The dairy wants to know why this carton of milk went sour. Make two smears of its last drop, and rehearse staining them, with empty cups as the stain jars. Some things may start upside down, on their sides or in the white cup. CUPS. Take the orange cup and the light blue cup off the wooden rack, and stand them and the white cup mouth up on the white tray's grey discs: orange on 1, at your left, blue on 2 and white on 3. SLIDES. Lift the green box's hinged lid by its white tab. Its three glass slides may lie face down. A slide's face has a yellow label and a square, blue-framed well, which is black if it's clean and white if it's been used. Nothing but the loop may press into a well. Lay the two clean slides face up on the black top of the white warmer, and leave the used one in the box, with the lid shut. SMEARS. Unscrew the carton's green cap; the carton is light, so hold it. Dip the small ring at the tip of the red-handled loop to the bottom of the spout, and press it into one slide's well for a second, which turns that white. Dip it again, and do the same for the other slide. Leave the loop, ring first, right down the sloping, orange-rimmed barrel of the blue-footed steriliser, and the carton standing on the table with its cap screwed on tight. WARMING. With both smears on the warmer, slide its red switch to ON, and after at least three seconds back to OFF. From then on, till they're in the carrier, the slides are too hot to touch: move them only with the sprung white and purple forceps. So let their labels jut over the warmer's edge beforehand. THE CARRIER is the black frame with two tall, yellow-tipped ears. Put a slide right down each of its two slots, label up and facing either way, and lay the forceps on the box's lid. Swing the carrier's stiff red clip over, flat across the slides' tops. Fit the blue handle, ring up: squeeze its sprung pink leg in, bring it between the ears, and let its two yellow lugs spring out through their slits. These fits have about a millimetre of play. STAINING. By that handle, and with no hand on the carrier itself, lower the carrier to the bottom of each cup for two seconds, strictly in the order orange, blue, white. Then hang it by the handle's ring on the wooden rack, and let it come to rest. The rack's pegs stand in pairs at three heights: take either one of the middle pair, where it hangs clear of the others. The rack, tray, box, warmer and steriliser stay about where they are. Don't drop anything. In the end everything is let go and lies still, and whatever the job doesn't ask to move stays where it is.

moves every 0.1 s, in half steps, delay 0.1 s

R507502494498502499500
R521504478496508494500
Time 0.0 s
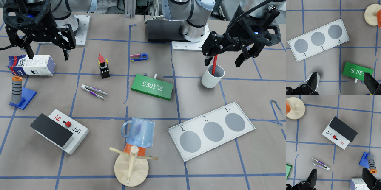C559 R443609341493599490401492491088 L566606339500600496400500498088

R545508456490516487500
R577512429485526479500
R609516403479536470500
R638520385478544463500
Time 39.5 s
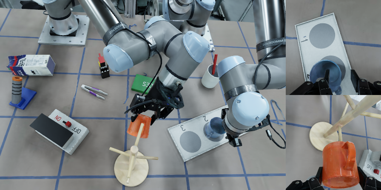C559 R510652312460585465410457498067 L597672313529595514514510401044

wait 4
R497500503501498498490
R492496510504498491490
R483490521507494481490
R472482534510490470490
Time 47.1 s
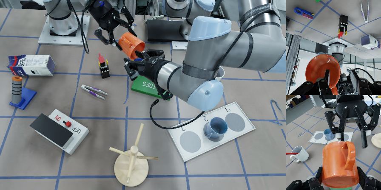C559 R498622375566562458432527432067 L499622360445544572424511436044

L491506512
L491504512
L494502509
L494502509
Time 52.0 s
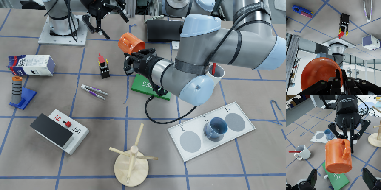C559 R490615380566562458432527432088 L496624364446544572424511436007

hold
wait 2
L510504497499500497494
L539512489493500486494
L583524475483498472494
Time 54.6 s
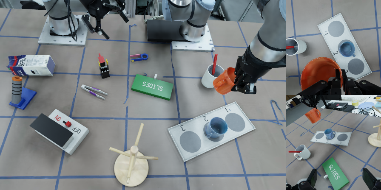C559 R490615380566562458432527432088 L585623331511599505493506400007

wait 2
L526530489502494494494
L589608464506474479494
L672704445512452459494
L659692451510454463494
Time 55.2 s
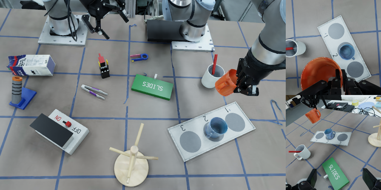C559 R490615380566562458432527432088 L589627330514599505497506400006

L707748461511442451494
L657690478508456462494
L675712494509450456494
L629658501506464468494
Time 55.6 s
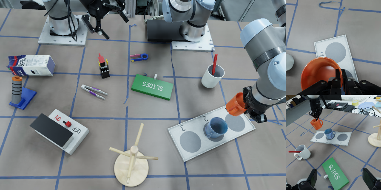C559 R490615380566562458432527432088 L611652324530594514520508402007

L613640508505468470494
L575596510504480480494
L546562508503486488494
L526536506503492493494
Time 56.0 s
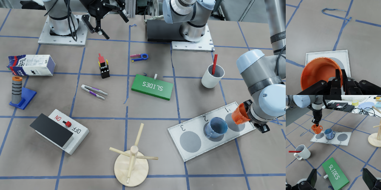C559 R490615380566562458432527432088 L625669325539590521535507406006

L512520503
L506512502
L502508501
L500504500
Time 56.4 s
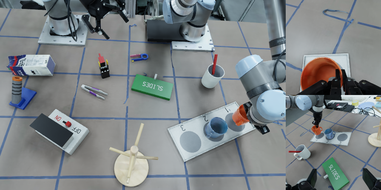C559 R490615380566562458432527432088 L627672325540589523537507407006

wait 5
L498506499
L498512499
L498518499
L500522500
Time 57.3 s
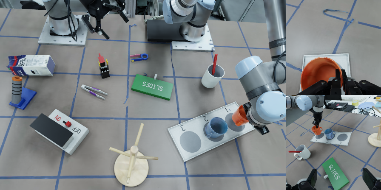C559 R490615380566562458432527432088 L627673325541588523537507408006

L499524502
L499524502
L499522502
L499518502
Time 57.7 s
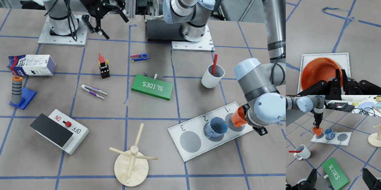C559 R490615380566562458432527432088 L627675325541588523537507407006

L499518502
L499516502
L499516502
L499514502
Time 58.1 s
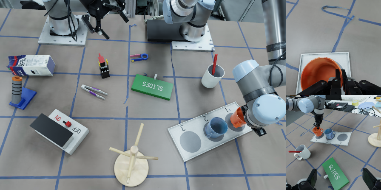C559 R490615380566562458432527432088 L627677325541588523537507407006

L499514502
L499512502
L499512502
L499512502
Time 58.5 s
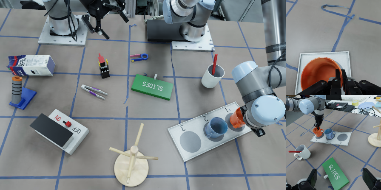C559 R490615380566562458432527432088 L627678325541588523537507407006

L499512502
L499512502
L499512502
L499512502
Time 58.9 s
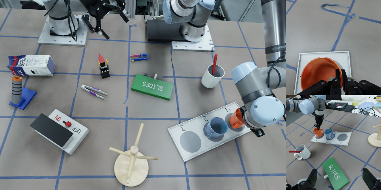C559 R490615380566562458432527432088 L627680325541588523537507407006

L499512502
L499512502
L499510502
L499508502
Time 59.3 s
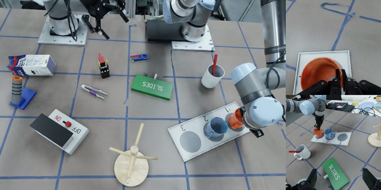C559 R490615380566562458432527432088 L627681325541588523537507407006

L499506502
L499504502
L499504502
hold
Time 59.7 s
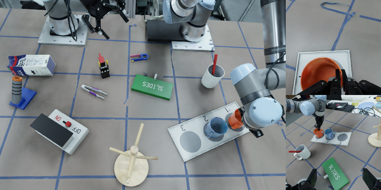C559 R490615380566562458432527432088 L627681325541588523537507407006

hold
L500500500501500498538
L500500500501500498538
L500498500501500498538
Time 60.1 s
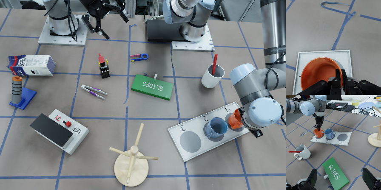C559 R490615380566562458432527432088 L627682325541588523537507407006

L502498501500500500538
L502486501500500500530
L500474500500500500512
L501462498
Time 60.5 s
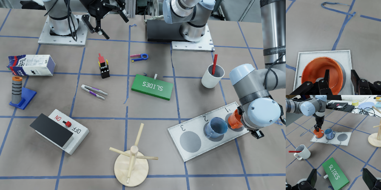C559 R490615380566562458432527432088 L627682325541588524537507408045

L501458498
L501454498
L501452498
L501452498
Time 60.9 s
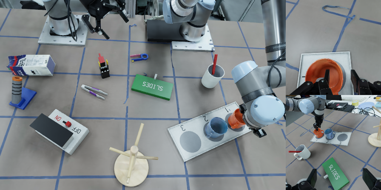C559 R490615380566562458432527432088 L627677325541588524537508408044

L501462498
L501472498
L501482498
L501488498
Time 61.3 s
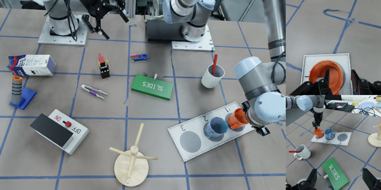C559 R490615380566562458432527432088 L627673325541588524537508408044

L501492498
L501496498
hold
hold
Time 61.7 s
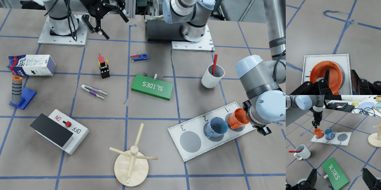C559 R490615380566562458432527432088 L627672325541588523537507407044

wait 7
L497498514500502504500
L490482548501508513500
L476462598500516528500
L458442651498526542500
L433436697494534554500
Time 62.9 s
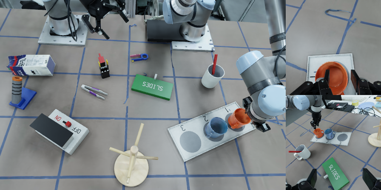C559 R490615380566562458432527432088 L626669332535591522533510406044

L408440728489542560500
L421458684488534547500
L406472684483538547500
L398486671481538542500
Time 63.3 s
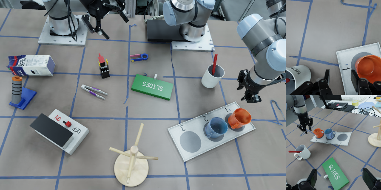C559 R490615380566562458432527432088 L616663357517598515515512402044

L397496657478538539500
L411502628481532531500
L436504586486522520500
L460504551490514513500
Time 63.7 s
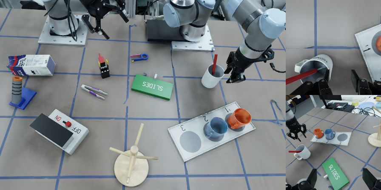C559 R490615380566562458432527432088 L605662374503600506500506400044

L479502526495506507500
L490502513
L495500507
hold
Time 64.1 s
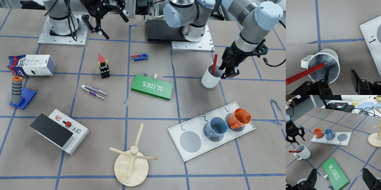C559 R490615380566562458432527432088 L603663377500600504497504400044

hold
hold
hold
hold
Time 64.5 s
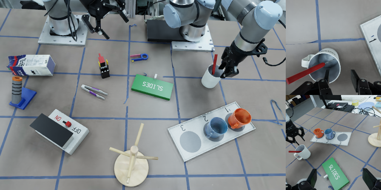C559 R490615380566562458432527432088 L602662378500600503497503400044

L500512500500500500492
L498520499500500500492
L498530499500500500492
L498528499
L498530499
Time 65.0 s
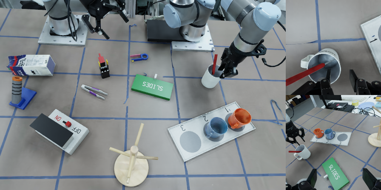C559 R490615380566562458432527432088 L602665378500600503497503400036

L498528499
L498528499
L498528499
L498526499
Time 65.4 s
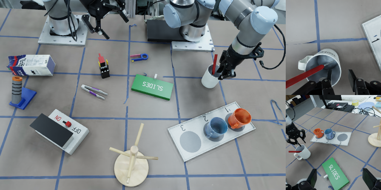C559 R490615380566562458432527432088 L602668378500600503497503400036

L498524499
L498522499
L498520499
L498518499
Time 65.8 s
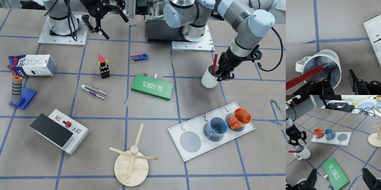C559 R490615380566562458432527432088 L602670378500600503497503400036

L498518499
L498514499
L500512500
L500512500
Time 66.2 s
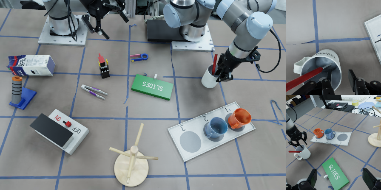C559 R490615380566562458432527432088 L602672378500600503497503400036

L500510500
L500510500
L500510500
L500510500
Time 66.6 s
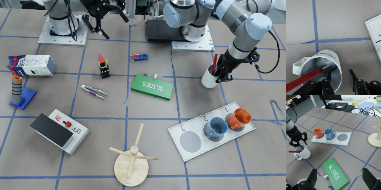C559 R490615380566562458432527432088 L602673378500600503497503400036

L500510500
L500510500
L500510500
L500510500
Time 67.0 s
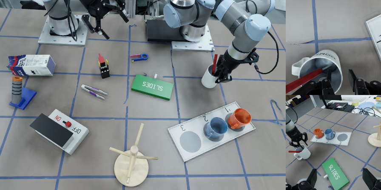C559 R490615380566562458432527432088 L602675378500600503497503400036

L500510500
L500510500
L500508500
L500506500
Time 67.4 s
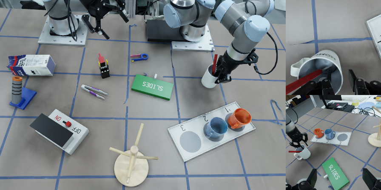C559 R490615380566562458432527432088 L602675378500600503497503400036

L501504498
hold
hold
hold
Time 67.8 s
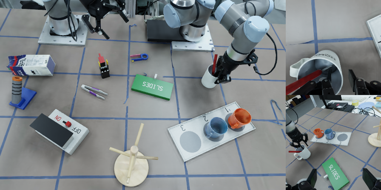C559 R490615380566562458432527432088 L602676378500600503497503400036

hold
L500500500500500500464
L500500500500500500464
L500500500500500500464
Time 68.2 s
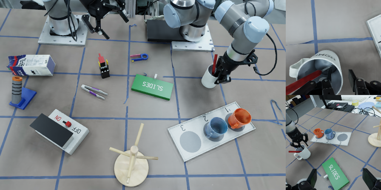C559 R490615380566562458432527432088 L602676378500600503497503400036

hold
L500500500500500500475
L500500500500500500492
hold
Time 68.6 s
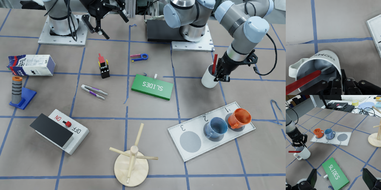C559 R490615380566562458432527432088 L602676378500600503497503400004

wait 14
L500488500
L500476500
L500466500
L501458498
L501454498
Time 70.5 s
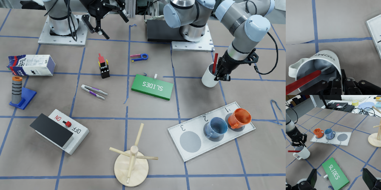C559 R490615380566562458432527432088 L602674378500600504497504400004

L501452498
L501450498
L500458500
L500456500
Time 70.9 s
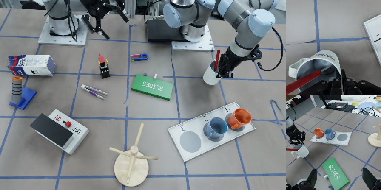C559 R490615380566562458432527432088 L602669378500600504497504400004

L500456500
L500462500
L501472498
L501482498
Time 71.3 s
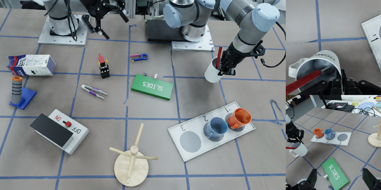C559 R490615380566562458432527432088 L602664378500600504497504400004

L501490498
L501494498
hold
hold
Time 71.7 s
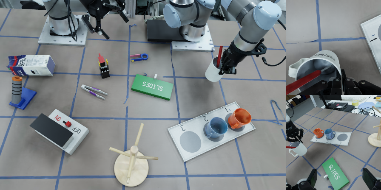C559 R490615380566562458432527432088 L602663378500600504497504400004

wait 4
L498498493
L499490470
L497476432500502500496
L490464389500504500496
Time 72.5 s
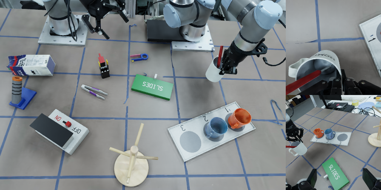C559 R490615380566562458432527432088 L602662377500600503497503400004

L480456344
L464452303499506497496
L443454273499506497496
L420462251499506497496
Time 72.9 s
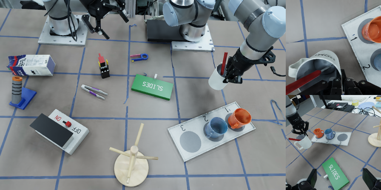C559 R490615380566562458432527432088 L599656356501600503495503400004

L431474305
L413486302498506499496
L395496304498506499496
L374506297498506499496
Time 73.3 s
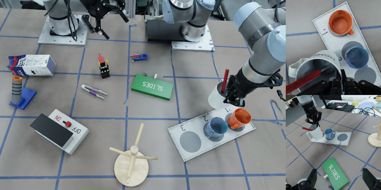C559 R490615380566562458432527432088 L591652333501600502493502400004

L361514303498506499496
L359522324
L372524357
L399522396500504500496
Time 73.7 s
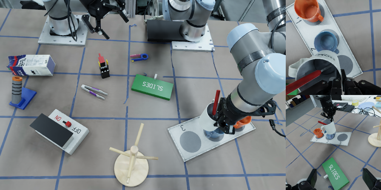C559 R490615380566562458432527432088 L576653310502600501490501400004

L431518434
L459512462
L479508483
L490506492
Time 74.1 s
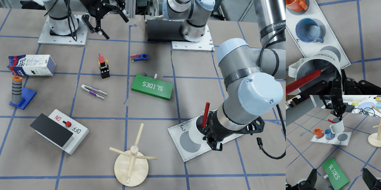C559 R490615380566562458432527432088 L566655300502600501489501401004

L494504498
L498504499
L498504499
hold
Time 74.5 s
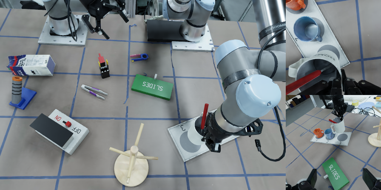C559 R490615380566562458432527432088 L566655299502600501489501401004

hold
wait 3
L502512501
L502524501
L502534501499502502496
